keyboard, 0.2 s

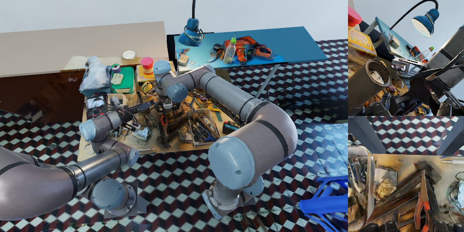R -35 844 510, 6 99 -14, -99 4 -14, 45. L -126 720 493, 73 28 62, 58 -74 -34, 64. Camera 1006, -1 86 50, 100 1 0

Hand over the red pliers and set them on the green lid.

R> a3 f4 s3 q1 L> r2 s4 i3 e2 j3
